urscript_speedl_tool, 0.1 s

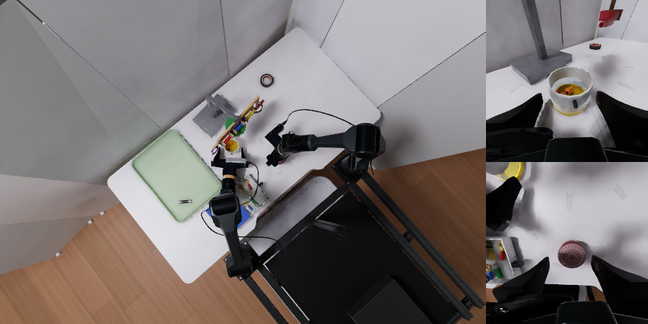R 155 1208 200, -5 100 -1, 75 5 66, 75. L -54 1258 229, 3 32 95, 100 0 -4, 95. Camera 1284, 0 99 14, 100 0 0

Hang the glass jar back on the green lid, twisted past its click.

speedl(in_tool([0.023, 0.001, -0.094, 0.22, 0.16, -0.36]), a=5) # right
rq_move(60) # right
speedl(in_tool([-0.016, -0.007, 0.049, 0.03, 0.00, 0.01]), a=5) # left
rq_move(12) # left
